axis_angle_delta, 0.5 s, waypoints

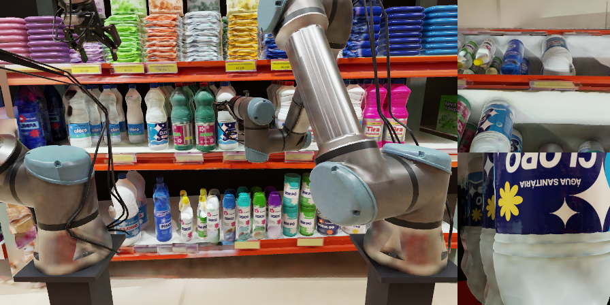R 576 37 174, 93 38 0, -38 93 -1, 67. L 374 409 329, 50 -1 -87, -1 100 -2, 87. Camera -566 -7 270, 97 3 -24, 3 -100 -2

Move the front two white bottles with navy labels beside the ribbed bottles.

right position: 3.4 -12.9 0.4; rotation: 0.01 0.01 -1.00 28.2; gripper: 2.8
